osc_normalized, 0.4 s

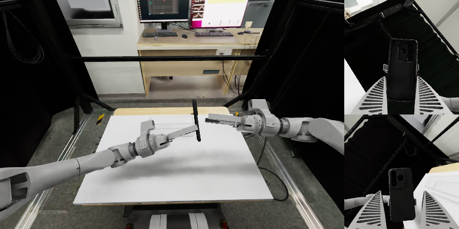R 430 -136 241, 21 98 -3, 58 -15 -80, 103. L 404 -71 211, 15 -95 29, -58 15 80, 75. Base. Camera 50 27 641, 71 -2 -70, -3 -100 0

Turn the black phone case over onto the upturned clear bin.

[0.045, 0.143, 0.008, -0.013, -0.025, 0.000, -0.73, 0.000, -0.002, 0.000, 0.000, 0.000, 0.000, 0.42, 0.000, 0.000, 0.000]
